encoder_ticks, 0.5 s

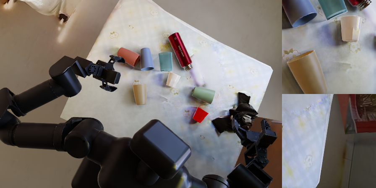R joints 23 -14 -33 -154 -9 74 39, 367 -335 210, 78 22 -59, 25 -97 -3, 82. L joints 62 64 45 -148 14 29 -53, 267 248 179, 22 -51 -83, -98 -14 -17, 82. Camera 160 101 1366, 6 3 -100, 45 -89 0
2311,1883,1671,294,1946,2891,2493,82,2757,2771,2563,370,2208,2379,1448,82

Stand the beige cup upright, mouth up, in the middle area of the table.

2311,1883,1671,294,1946,2891,2493,82,2731,3028,2495,485,2217,2243,1424,82
